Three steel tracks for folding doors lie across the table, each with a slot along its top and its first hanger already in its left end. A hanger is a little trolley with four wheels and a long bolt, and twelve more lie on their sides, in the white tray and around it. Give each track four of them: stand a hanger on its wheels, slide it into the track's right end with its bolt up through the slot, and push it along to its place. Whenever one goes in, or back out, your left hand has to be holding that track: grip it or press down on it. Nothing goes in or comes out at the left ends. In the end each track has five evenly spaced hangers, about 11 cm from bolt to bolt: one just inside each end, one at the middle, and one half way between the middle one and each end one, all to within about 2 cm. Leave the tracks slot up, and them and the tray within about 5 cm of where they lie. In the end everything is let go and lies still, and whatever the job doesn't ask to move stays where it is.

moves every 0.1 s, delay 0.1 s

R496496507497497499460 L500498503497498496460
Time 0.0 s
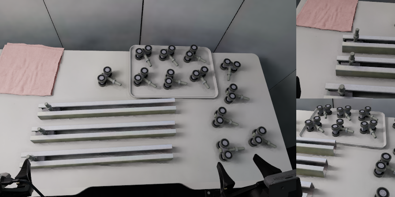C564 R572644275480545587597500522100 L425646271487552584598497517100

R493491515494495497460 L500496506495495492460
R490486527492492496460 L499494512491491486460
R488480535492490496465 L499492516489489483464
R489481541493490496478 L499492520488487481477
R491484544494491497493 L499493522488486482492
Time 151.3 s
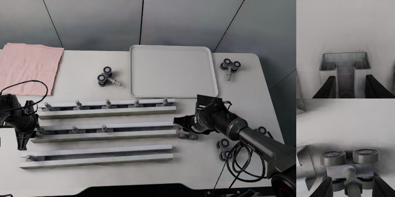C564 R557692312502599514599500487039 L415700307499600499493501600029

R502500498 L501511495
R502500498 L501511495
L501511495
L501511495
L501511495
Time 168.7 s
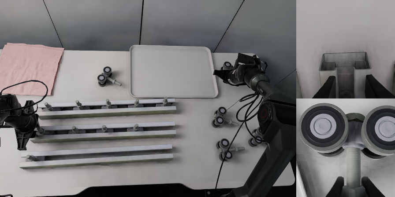C564 R602702370510592538597500474017 L415700307499600499494501600029

R472474470493497503490 L501511495497499500500
R473474469493497503490 L501511495497499500500
R473476469493496503490 L501511495497500499500
R472478469493496503490 L502511495497499499500
R469483470493496504490 L502511495497499499500
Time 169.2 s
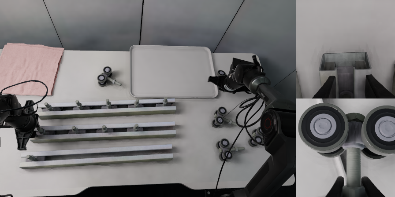C564 R592696355505597523597500477017 L415700307499600499494501600029

R467487471493497504490 L501511495497499499500
R466489470493497504490 L501511495
R466490470493498504490 L501511495
R468490468492498504490 L501511495
R469490467492499504490 L501511495497499500500
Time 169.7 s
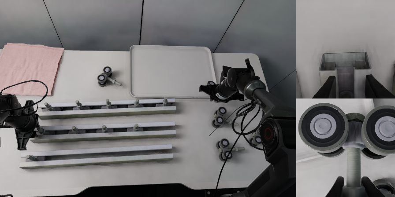C564 R580695341500600510598502481017 L415700307499600499494501600029

R470490466492499503490 L501511495
R471491464491499503490 L501511495497499499500
R473490463491499503490 L502511495497499499500
R474490462490499503490 L502511495
R475490460490499503490 L501511495
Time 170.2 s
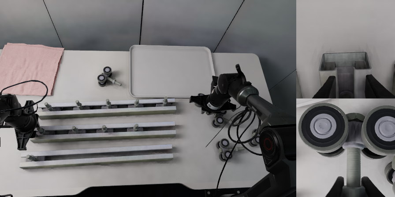C564 R570694327497600496599502483017 L415700307499600499494501600029

R476490459490498502490 L501511495
R477490457489498502490 L501511495
R479490456488498502490 L501511495
R478492456488498502490 L501511495
R477493456487498502490 L501511495
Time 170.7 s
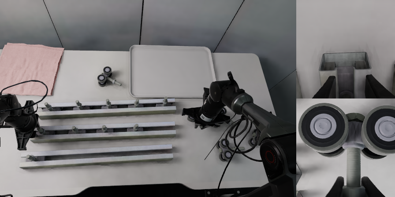C564 R562693311495598481599502486016 L415700307499600499494501600029

R479498461487499502490 L501511495
R481502466488499501490 L501511495
R487506477490500500490 L501511495
R493510485492500499490 L501511495
R498508490494500499490 L501511495
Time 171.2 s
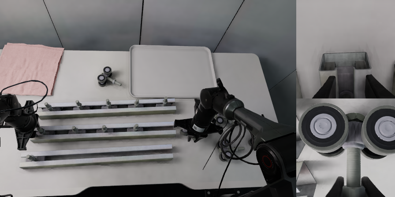C564 R556695301495595469599501487016 L415700307499600499494501600029

R499504492496500499490 L501511495
R499497497501500499524 L501511495
R499493501506500498524 L501511495497500499500
R501490508513500497517 L501511495
R503490511518500496500 L501511495497499500500
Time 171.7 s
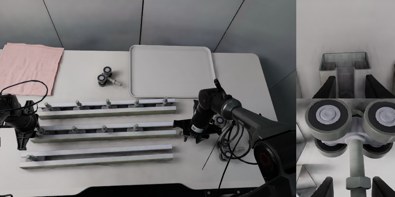C564 R556695303496596474599501486039 L415700307499600499494501600029

R503493507513500497500 L501511495497499500500
R503495507513500496500 L501511495497499499500
R503496507513499496500 L502511495497499499500
R504497507514500496500 L502511495497499499500
R503498504509500498500 L501511495
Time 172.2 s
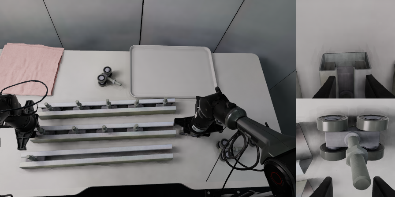C564 R557693308499600496599500486039 L415700307499600499494501600029

R503498503508500498500 L501511495
R502498503508499498500 L501511495
R502497504509499497500 L501511495
R502497505510499497500 L501511495
R502498503508500498500 L501511495497499500500
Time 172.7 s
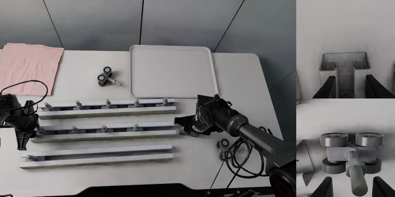C564 R557692311501600509599500486039 L415700307499600499494501600029

R502499501506500498500 L501511495497499500500
R502499498 L501511495497499499500
R501499497 L502511495497499499500
R501500496 L502511495
R501500496 L501511495
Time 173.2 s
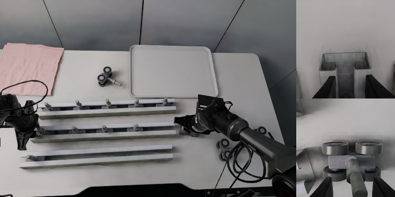C564 R557692312502599515599500486039 L415700307499600499494501600029

R501500496 L501511495
R501500497 L501511495
L501511495
L501511495497499499500
L501511495497499499500
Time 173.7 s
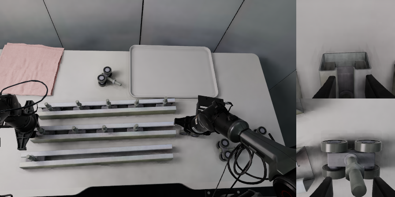C564 R557691312503599515599499487039 L415700307499600499494501600029

L501511495497499500500
L501511495497499500500
R501506503499500500491 L501511495497500499500
R501511506499500500491 L501511495497499499500
R502516508499501500495 L502511495497499499500
R502518511 L501511495497499499500
R502514510 L501511495
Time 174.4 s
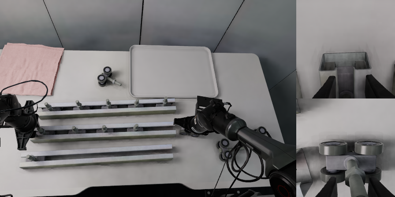C564 R558695313503599513599499486030 L415700307499600499494501600029

R501509507 L501511495
R501506505 L501511495
R501504504501501500470 L501511495497499500500
R501504503500501500470 L501511495497499500500
R501503503500501500483 L501511495497499499500
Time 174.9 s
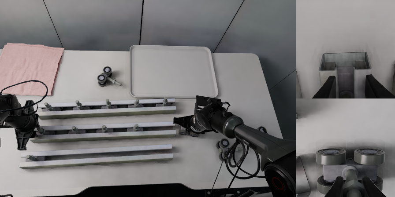C564 R558697314503599514599499486018 L415700307499600499494501600029

R501503503500500500483 L502511495497499499500
R501503503500500500483 L502511495497499499500
R499498501500502500490 L501511495
R497493499500504501490 L501511495
R494491496500507501490 L501511495
R492489494500508500490 L501511495
R493489496501506500490 L501511495
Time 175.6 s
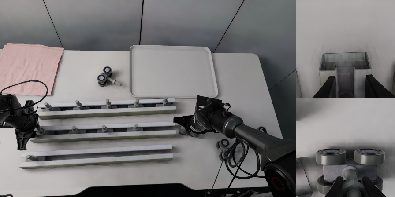C564 R557697313504599513598499479018 L415700307499600499494501600029

R495490499501503500490 L501511495
R496490502 L501511495497499499500
R497490504 L501511495
R496490504 L501511495497499500500
R496490504503500501490 L501511495497499500500
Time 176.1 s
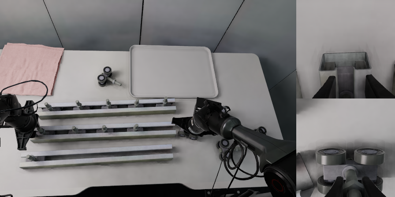C564 R557696311505599512597498477018 L415700307499600499494501600029

R497491504 L501511495
R498494503 L502511495497499499500
R499497502 L502511495497499499500
L501511495497499499500
L501511495
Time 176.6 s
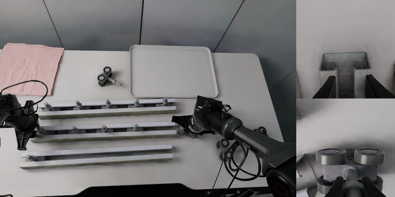C564 R556694312504599514597499476018 L415700307499600499494501600029

L501511495
R498502499499500501508 L501511495
R495504498498501501500 L501511495
R495504498 L501511495497499500500
R494505497 L501511495497499500500
R493507496497502501500 L501511495497499499500
R495507496497502501500 L502511495497499499500
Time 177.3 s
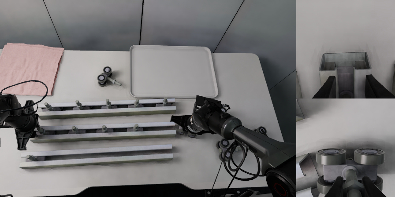C564 R554694312504599514597500476018 L415700307499600499494501600029

R493506496498502501500 L502511495
R492504497 L501511495497499499500
R494504498 L501511495
R495504498498492499500 L501511495
R495504498498484499500 L501511495497499500500
